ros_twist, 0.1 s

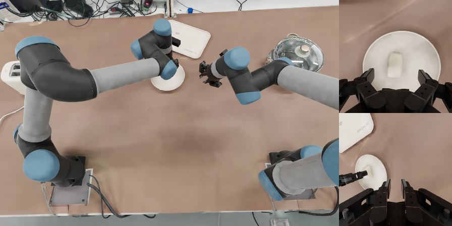R 391 -144 196, 30 26 -92, -69 -61 -40, 22. L 541 39 80, 0 0 -100, -53 -85 0, 85. Camera -106 -11 1022, 37 4 -93, -1 -100 -4

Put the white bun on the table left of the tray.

right_twist: {linear: {x: 0.000, y: 0.000, z: 0.000}, angular: {x: 0.00, y: 0.00, z: 0.00}}
right_gripper: {position: 0.022}
left_twist: {linear: {x: -0.003, y: 0.005, z: -0.053}, angular: {x: 0.00, y: 0.00, z: -0.06}}
left_gripper: {position: 0.058}
